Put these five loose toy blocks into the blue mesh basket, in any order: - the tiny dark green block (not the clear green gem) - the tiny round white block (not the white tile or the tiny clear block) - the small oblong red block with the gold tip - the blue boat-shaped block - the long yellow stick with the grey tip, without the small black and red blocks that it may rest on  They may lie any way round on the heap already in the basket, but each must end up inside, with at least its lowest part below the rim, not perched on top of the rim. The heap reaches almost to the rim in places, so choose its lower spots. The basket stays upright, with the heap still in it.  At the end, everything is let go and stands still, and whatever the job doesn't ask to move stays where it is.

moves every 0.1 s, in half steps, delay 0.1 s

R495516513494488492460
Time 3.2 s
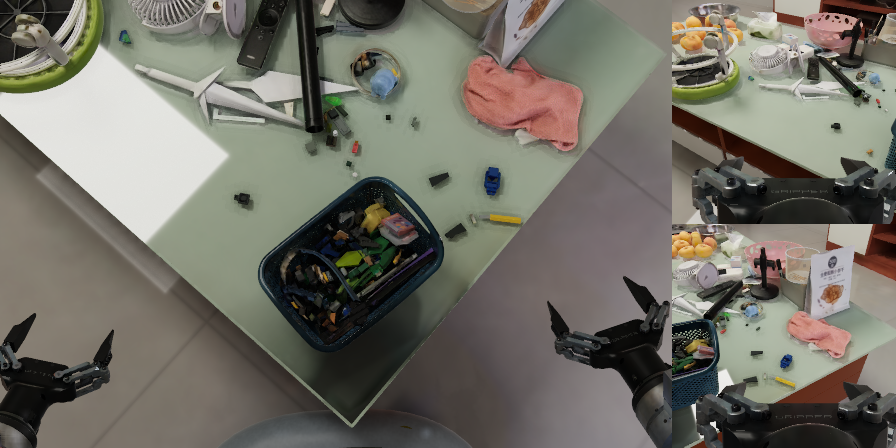C576 R580769296476558578595499530104e580731151 L416771287519559578598497479104e435731143

R489530528485478484460
R487534536484474480460
R485534536484472480460e632482578
R487538536484472482460e659436591
R490540535484472480470
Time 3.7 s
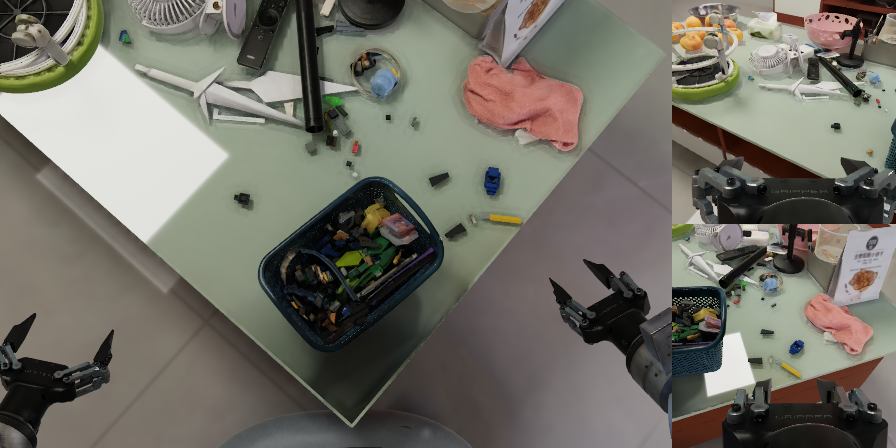C576 R577776304471570565587491549043e604727166 L416771287519559578598497479104e435731143

R491546529482474479485
R491544529480474479495e626384645
R495542530483472477500e597392654
R497542532483472477500
R495542532482474479500
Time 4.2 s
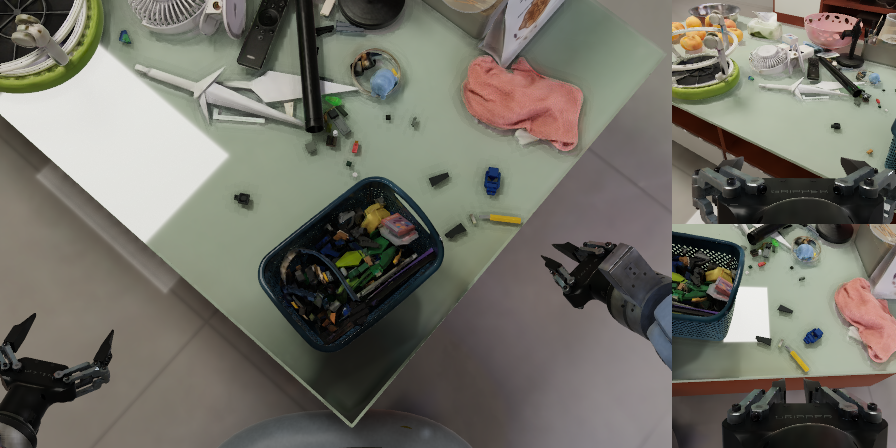C576 R573786312471584545570486570020e636703198 L416771287519559578598497479104e435731143

R500536537485474478500
R499536539485472478500e503478618
R502540544485468478500e494480630
R509530539487476476500e491454625
R512536546482472471500e481432660
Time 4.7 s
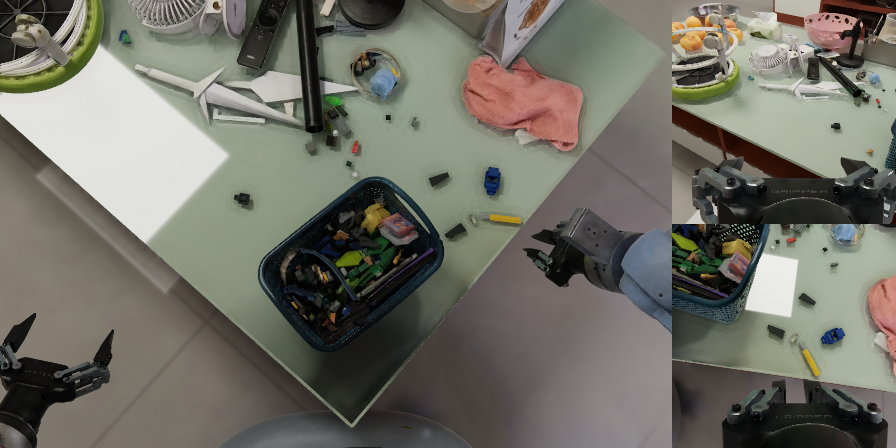C576 R569794316472591532555488583020e640694225 L416771287519559578598497479104e435731143

R514542553479466466500e464420687
R523548559477460460500e448418703
R540552567477454451500e432418710
R552548574477454449500e417420702
R556536575482460455500e413432668
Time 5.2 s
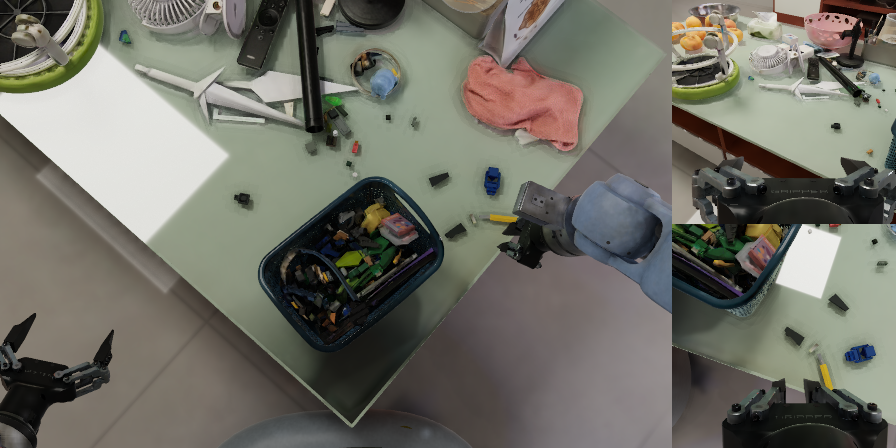C576 R562805320480597512533496594020e634690251 L416771287519559578598497479104e435731143

R542514559494480472500e441460593
R517520523496492489500
R504524509495494495500
R501520513497496495500
R500518508497496495500e475490529
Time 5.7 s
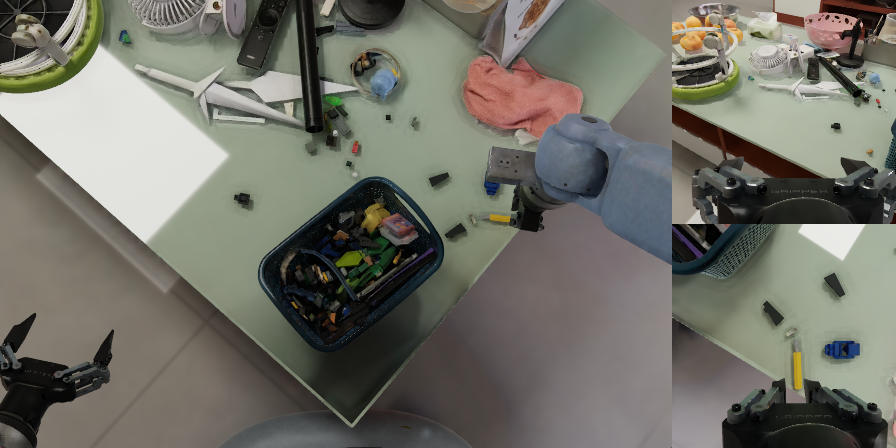C576 R568810330496600503517498599020e621682274 L416771287519559578598497479104e435731143

R501516504497496495500e475486529
R502510509
R502510509499496498500
R500512508
R501512504499498498500e478488522
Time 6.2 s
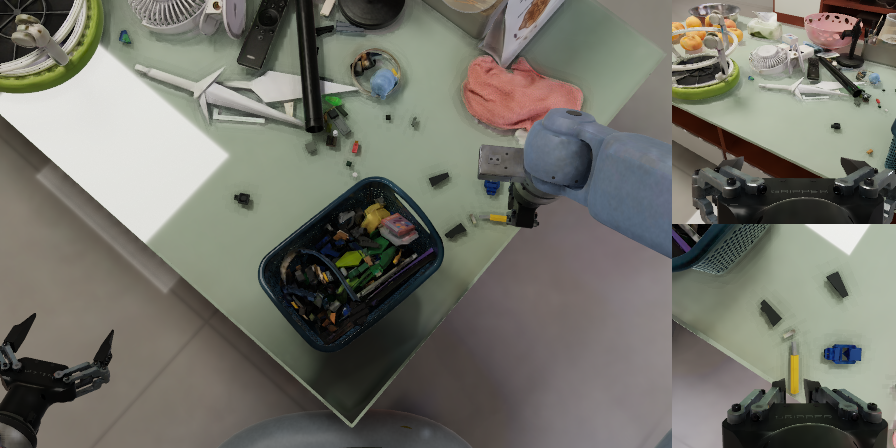C576 R567813332498600501513499599020e616681279 L416771287519559578598497479104e435731143

R502508500e484486517
R503498505
R503498505
hold
hold
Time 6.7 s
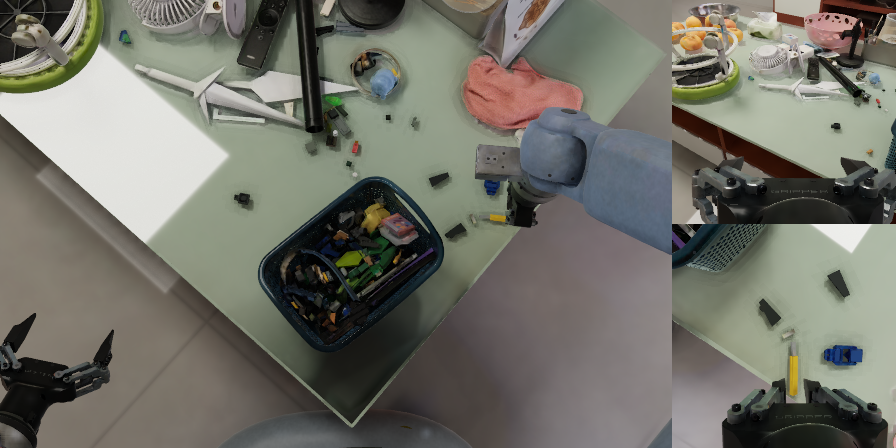C576 R567815332499600500513500599020e614680281 L416771287519559578598497479104e435731143

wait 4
R500504500
R500510500
R503514497
R501512494498502500500e487490511
R501512496e484486515
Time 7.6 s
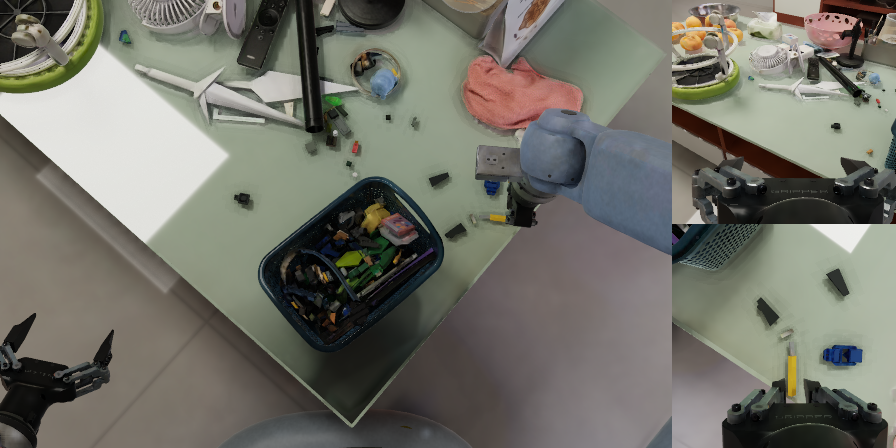C576 R567816332499600500513500599020e613681282 L416771287519559578598497479104e435731143

R503510503
R504512501
R500508498
R499510496e485490513
R500514498e482488516
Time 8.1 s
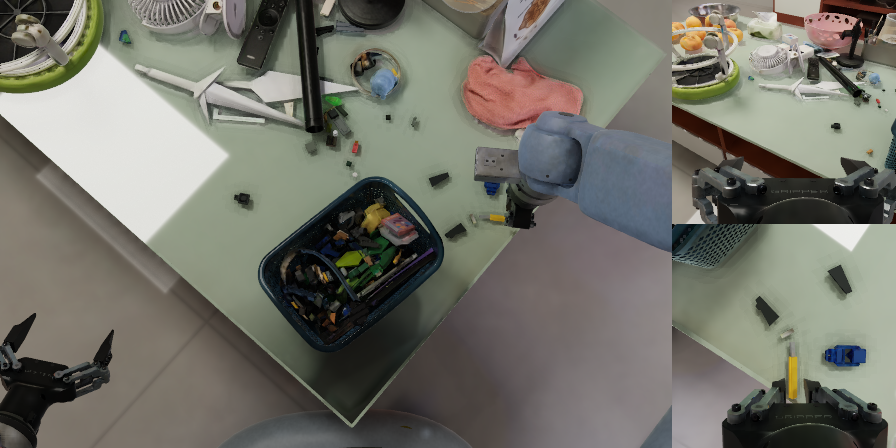C576 R567819332499600500514500599020e611679284 L416771287519559578598497479104e435731143

R504510501
R504508501
R500510498
R501516496e485496513
R500500500
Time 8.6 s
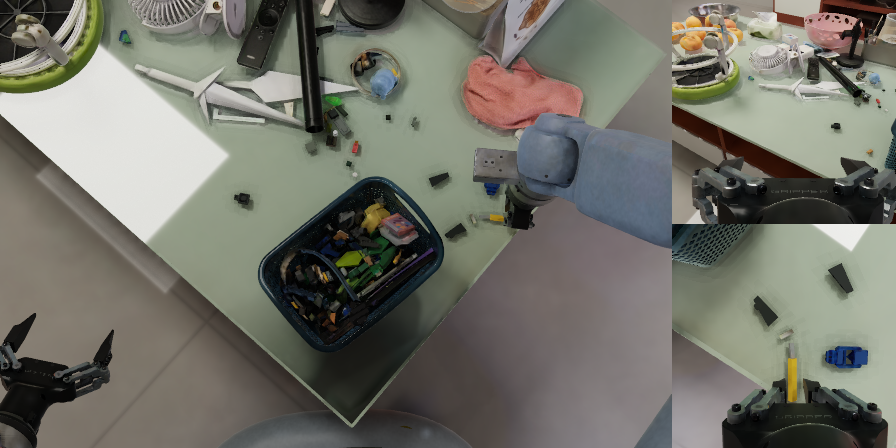C576 R568820332499600500514500599019e608678286 L416771287519559578598497479104e435731143

R500500500500500500500
R500500498
hold
hold
R499500494
R496500491500498500500
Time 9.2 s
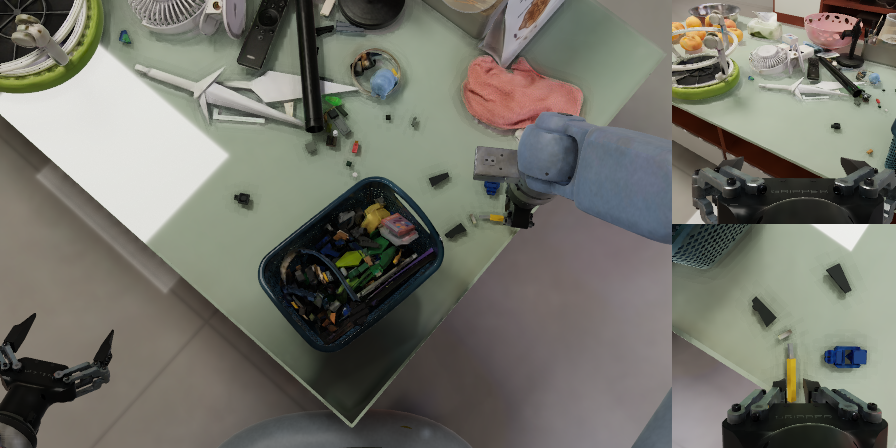C576 R568820333499600500515500599019e607677287 L416771287519559578598497479104e435731143

R498500491500498500481
R499500496500498500481e493492504
R502500499500500498489e493492504
R500498500500500498493
R499500498500500500493
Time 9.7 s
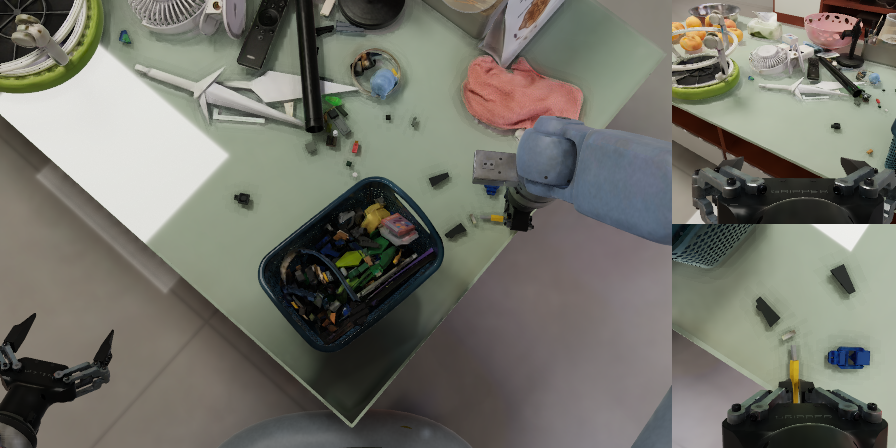C576 R567820332500600500514500599008e606676287 L416771287519559578598497479104e435731143

R499500498500500500493
R500486500
R500472500
R501444502
R500424498e506438485
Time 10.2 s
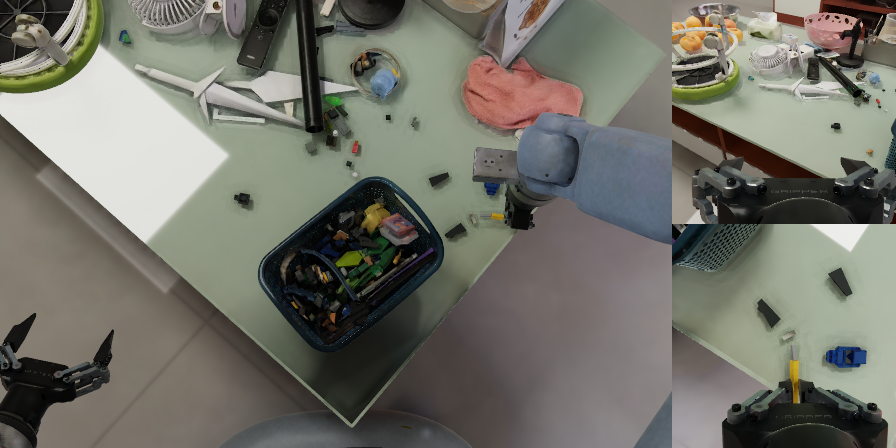C576 R567816331500600500514500599008e607672286 L416771287519559578598497479104e435731143

R500402502e507422479
R500388500
R500430502
R500478502
R501502494
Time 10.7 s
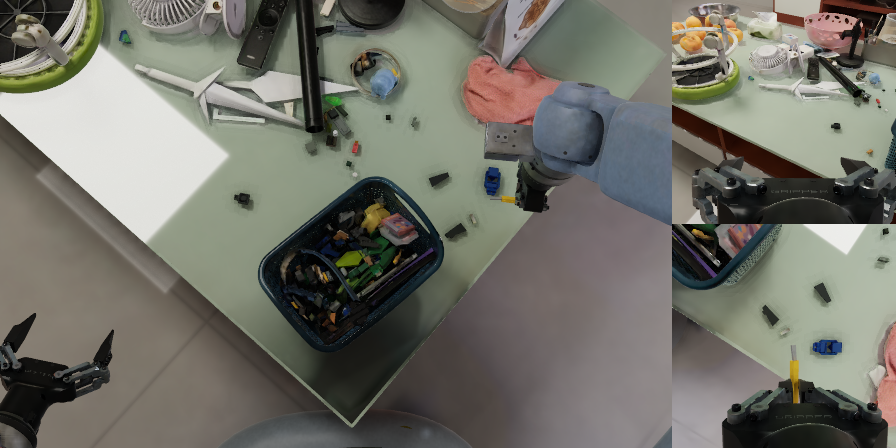C576 R567796332499600501514499599008e610658281 L416771287519559578598497479104e435731143

hold
hold
hold
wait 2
R479478495500490500493
R455456491500480500493
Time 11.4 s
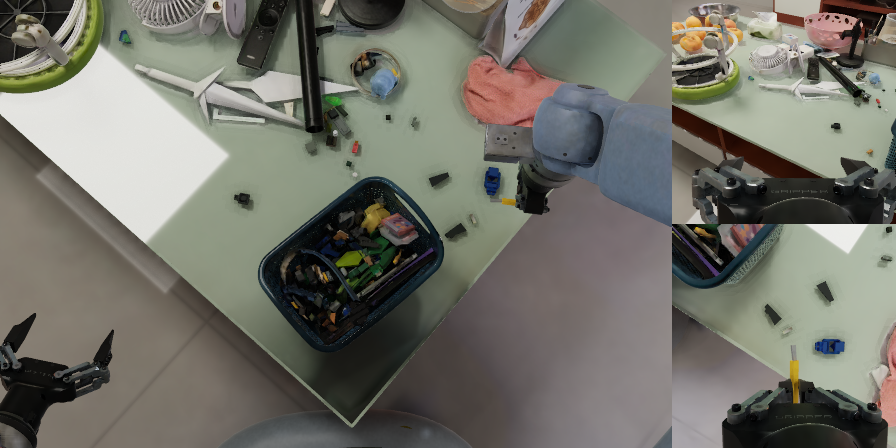C576 R567796331500600500513500599008e609658281 L416771287519559578598497479104e435731143

R432456492500470502493
R429468489500466502493e449458523
R448482492500474500493e452464520
R450486492500474500493
R439488488500470500493
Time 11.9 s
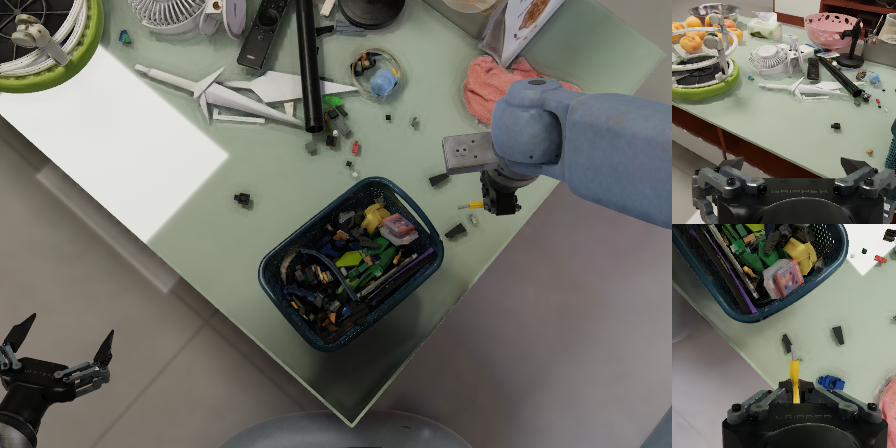C576 R553788329500600500489500599008e600650285 L416771287519559578598497479104e435731143

R445490489500476500493
R443492491500476500493
R437492489500470500493
R443494489500474502493
R445498489500476502493
